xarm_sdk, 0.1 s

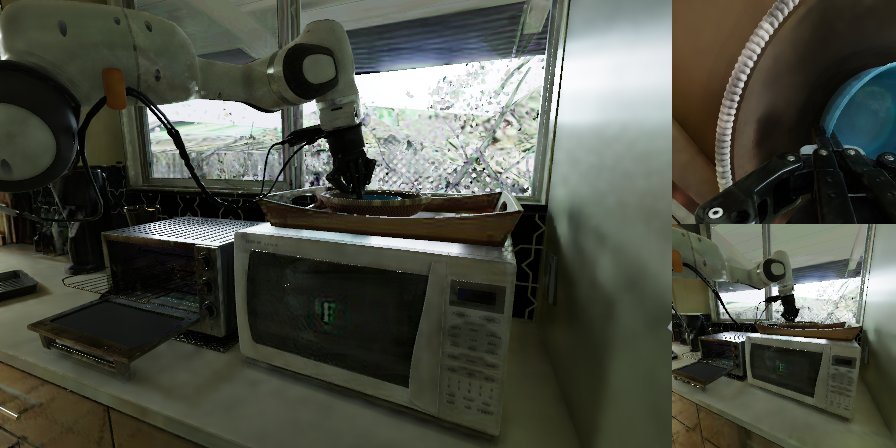R 690 -292 358, 25 -9 -96, 89 -37 27, 3. Camera 39 -599 447, 86 48 -19, 49 -87 0
arm.set_servo_cartesian([689.8, -292.4, 357.8, 164.5, -0.6, 67.5])
arm.set_gripper_position(30)

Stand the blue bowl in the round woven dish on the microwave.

arm.set_servo_cartesian([690.6, -291.9, 353.8, 163.6, -0.4, 67.3])
arm.set_gripper_position(16)
